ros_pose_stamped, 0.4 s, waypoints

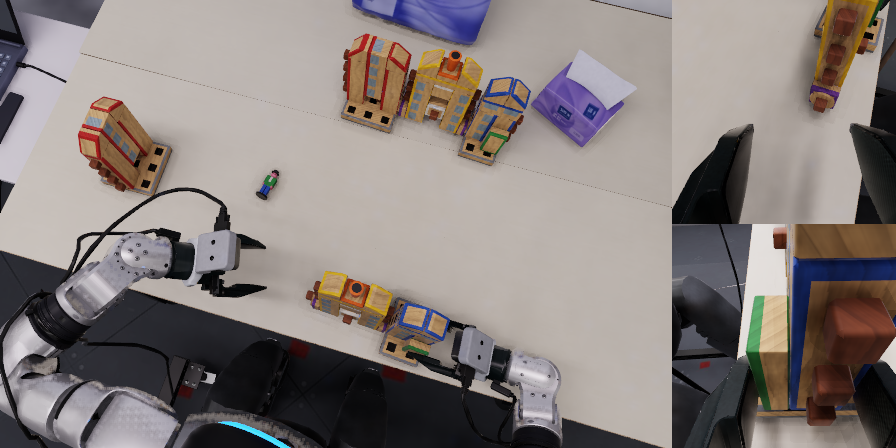R 246 -114 47, -8 93 -35, 100 8 -2, 47. L 228 145 129, 38 -72 -58, -89 -46 0, 55. Camera 137 -22 857, 26 12 -96, 43 -90 0
right_pose: {position: {x: 0.2456, y: -0.1139, z: 0.0467}, orientation: {x: -0.560, y: -0.601, z: -0.381, w: 0.424}}
right_gripper: {position: 0.0473}
left_pose: {position: {x: 0.2285, y: 0.1449, z: 0.1292}, orientation: {x: 0.759, y: -0.461, z: 0.395, w: 0.237}}
left_gripper: {position: 0.0551}

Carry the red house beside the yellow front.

right_pose: {position: {x: 0.2457, y: -0.1140, z: 0.0467}, orientation: {x: -0.560, y: -0.601, z: -0.381, w: 0.424}}
right_gripper: {position: 0.0037}
left_pose: {position: {x: 0.2283, y: 0.2619, z: 0.1299}, orientation: {x: 0.815, y: -0.268, z: 0.498, w: 0.125}}
left_gripper: {position: 0.0559}
